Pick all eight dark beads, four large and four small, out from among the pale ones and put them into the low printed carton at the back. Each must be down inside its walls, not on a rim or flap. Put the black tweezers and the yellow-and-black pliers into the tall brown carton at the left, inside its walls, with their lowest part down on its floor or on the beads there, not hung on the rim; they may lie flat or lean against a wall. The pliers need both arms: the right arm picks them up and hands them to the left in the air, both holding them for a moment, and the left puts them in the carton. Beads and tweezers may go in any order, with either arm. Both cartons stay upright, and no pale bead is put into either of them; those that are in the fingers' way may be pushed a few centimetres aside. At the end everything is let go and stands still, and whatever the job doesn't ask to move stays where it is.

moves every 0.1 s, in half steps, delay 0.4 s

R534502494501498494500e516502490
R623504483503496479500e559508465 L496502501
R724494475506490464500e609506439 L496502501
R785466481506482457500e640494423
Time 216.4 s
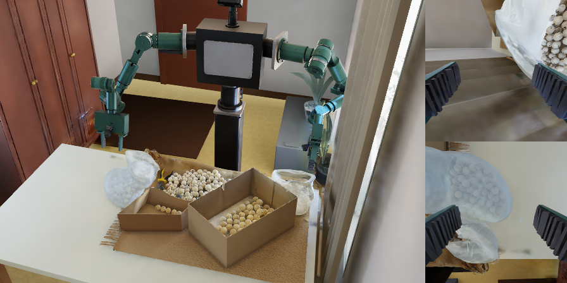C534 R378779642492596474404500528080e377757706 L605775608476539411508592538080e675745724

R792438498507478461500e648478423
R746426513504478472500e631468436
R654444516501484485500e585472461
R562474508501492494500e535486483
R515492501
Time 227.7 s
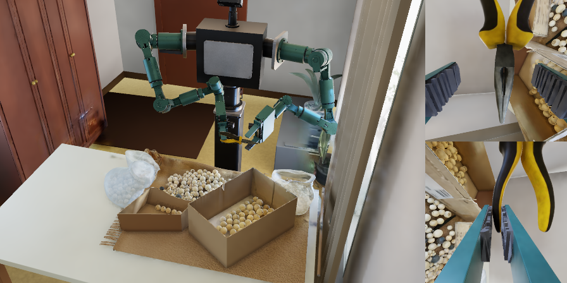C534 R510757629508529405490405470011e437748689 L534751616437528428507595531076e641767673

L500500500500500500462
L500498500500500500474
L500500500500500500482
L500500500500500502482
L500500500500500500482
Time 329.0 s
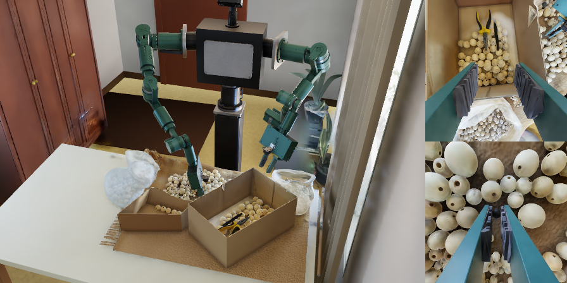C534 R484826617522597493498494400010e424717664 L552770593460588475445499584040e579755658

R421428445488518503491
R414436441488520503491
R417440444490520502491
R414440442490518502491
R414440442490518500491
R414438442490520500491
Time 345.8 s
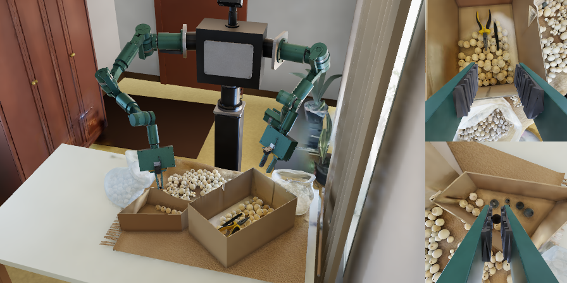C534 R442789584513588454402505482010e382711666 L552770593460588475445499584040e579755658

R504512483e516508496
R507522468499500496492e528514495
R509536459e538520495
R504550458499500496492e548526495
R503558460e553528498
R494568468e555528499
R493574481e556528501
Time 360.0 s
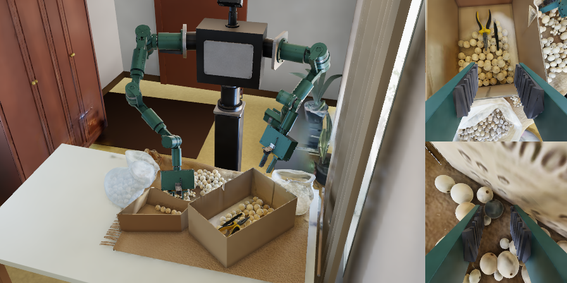C534 R458828595504585447402493483029e407725667 L552770593460588475445499584040e579755658

R504502501
R504500501
R504502499
R506502499
R504502501
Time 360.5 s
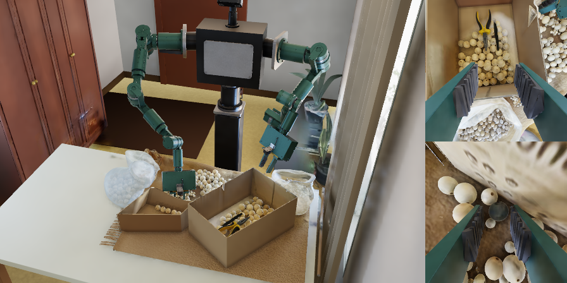C534 R460829594504585447402493483029e409725667 L552770593460588475445499584040e579755658

R504502501
R504502501
R504502501
R504502501
R504502499
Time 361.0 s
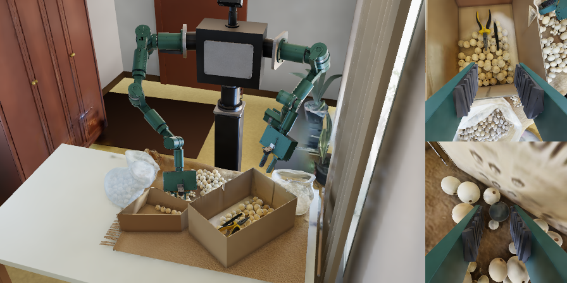C534 R461829594504585447402494483029e410726667 L552770593460588475445499584040e579755658

R504502501
R502502500
hold
hold
hold
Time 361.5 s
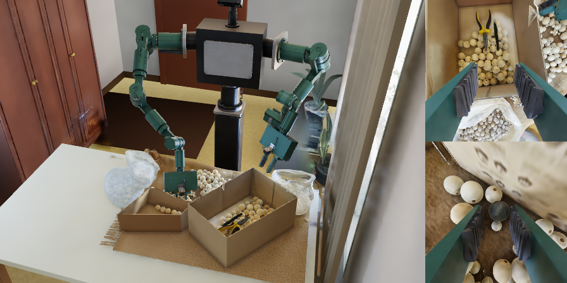C534 R462830594504585447402494483029e411726667 L552770593460588475445499584040e579755658

hold
R500502500508500498500
R500502498516502498500
R500500498512504497500
hold
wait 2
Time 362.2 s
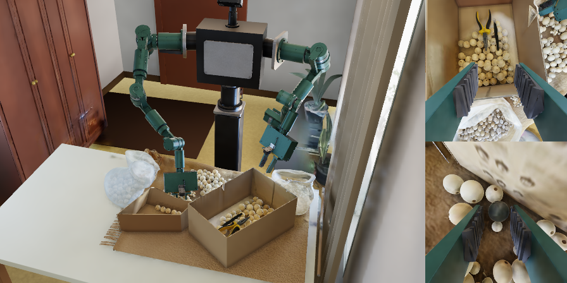C534 R462830594504587450402495482029e412726667 L552770593460588475445499584040e579755658

R500500500500500500472
R500502500500500500472
R500500500500500500480
R500500498500500500480
R500500500500500500480
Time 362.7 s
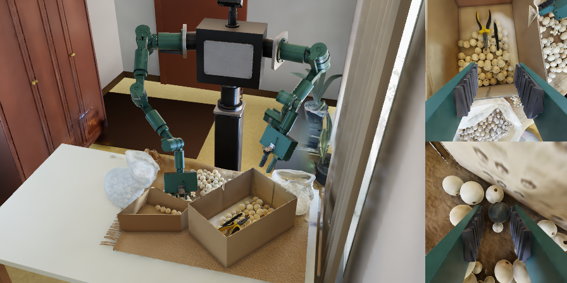C534 R462830594505588453401496483025e413725667 L552770593460588475445499584040e579755658

R500490502
R501480504
R499476502
R499476502
R499486502
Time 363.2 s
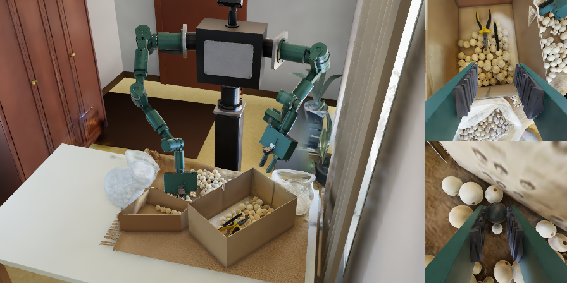C534 R462830594505588453401496483022e413725667 L552770593460588475445499584040e579755658

hold
hold
hold
R514464515
R530428532
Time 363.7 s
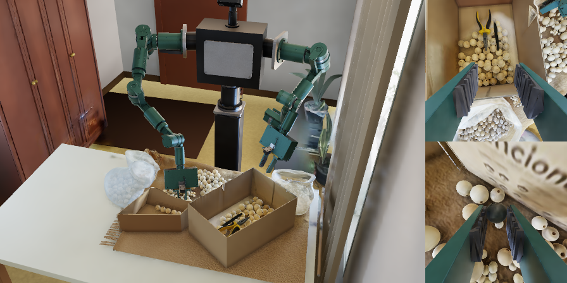C534 R463825595505588453401497483022e410723666 L552770593460588475445499584040e579755658

R518410524
R504408516
R464424486
R438438466500498500490
R421446455500498500490
R425446454
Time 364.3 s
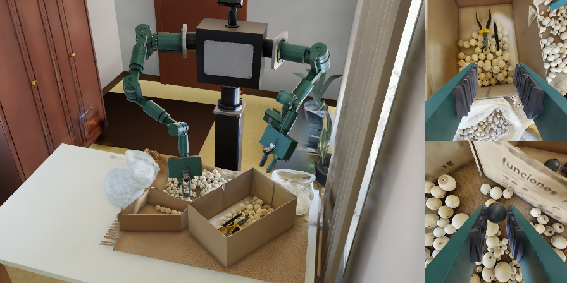C534 R468813601506588454402497483022e406716663 L552770593460588475445499584040e579755658

R425446454500500498490
R425448454501498498490
R423448455
R425446454500500498490
R457468473
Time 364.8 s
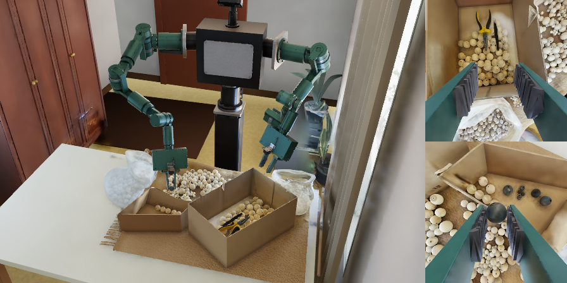C534 R450795592506588454402496481022e391704662 L552770593460588475445499584040e579755658

R488492493
hold
hold
hold
hold
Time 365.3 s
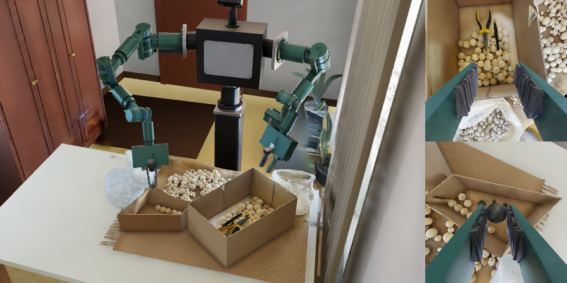C534 R434784582507588454402497480022e381698663 L552770593460588475445499584040e579755658

R501504498e504504499
R503520489501500498490e514512497
R509540479503498497490e528522495
R512556474503498497490e539532493
R512568474503498495490e546540495
R506576474e551544498
R498580476e555544499
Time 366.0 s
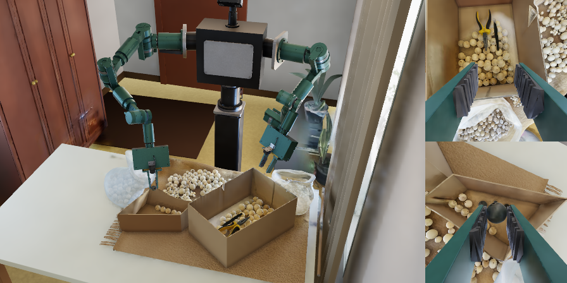C534 R435787580508589454402498480022e383700663 L552770593460588475445499584040e579755658

R493580481498502500490e556544503
R489574488e550540504
R486564495499502502490e545534506
R487550499e536526506
R492530502499500502490e522516505
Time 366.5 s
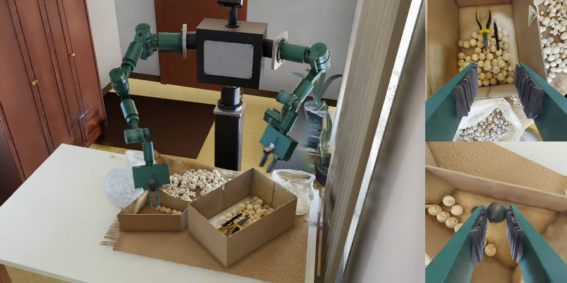C534 R435806573510589455402500479022e396710662 L552770593460588475445499584040e579755658

R496510501e507506502
hold
hold
hold
hold
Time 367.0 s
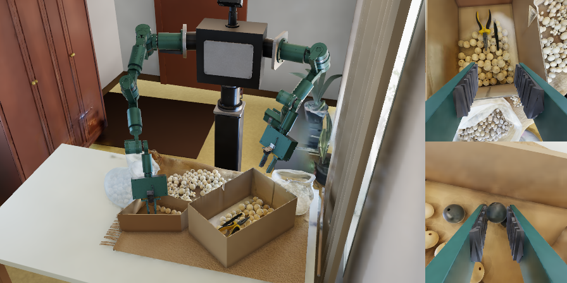C534 R432818572508588454402498480022e405717663 L552770593460588475445499584040e579755658

R502500500500500500514
R500502500500500500511
R500500500500500500508
hold
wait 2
R498456517
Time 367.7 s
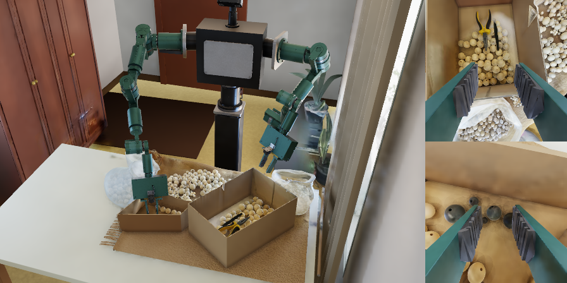C534 R432818572508588454402498480033e404716663 L552770593460588475445499584040e579755658

R495410532
R481406531
R485422530
R494424526500500502517
R498422525500500502517
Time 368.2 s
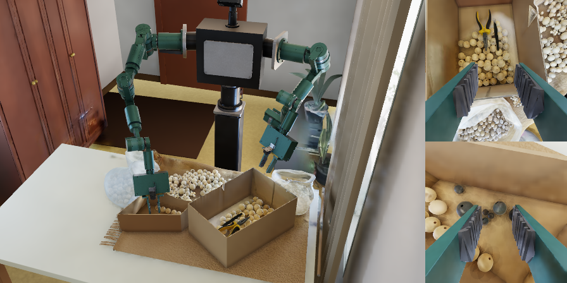C534 R434812575509589454402499480033e398712663 L552770593460588475445499584040e579755658

R501422522498500500531
R501424522498500500521
R501454512500500500513
R498486500
hold
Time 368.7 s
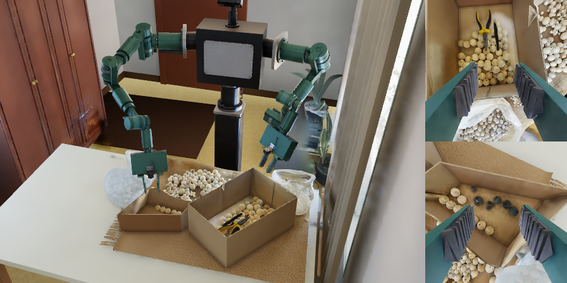C534 R433791583508589454402498480053e383695662 L552770593460588475445499584040e579755658

hold
hold
hold
hold
hold
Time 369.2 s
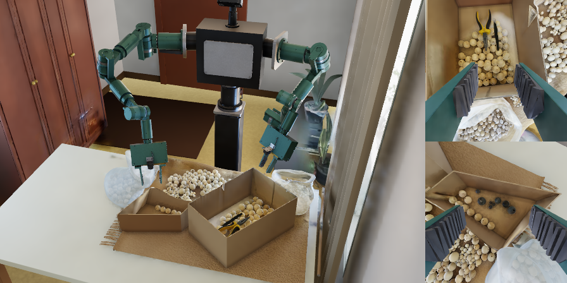C534 R433783584508588454402498480070e380689663 L552770593460588475445499584040e579755658

hold
hold
hold
hold
hold
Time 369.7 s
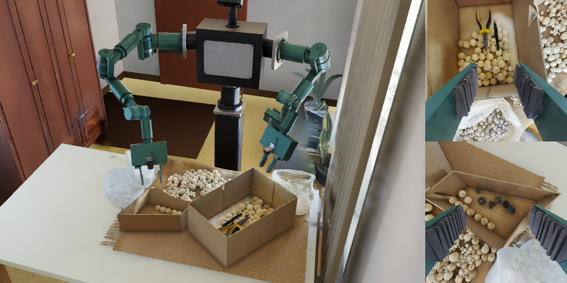C534 R433783584508588454402498480070e380689663 L552770593460588475445499584040e579755658

hold
hold
hold
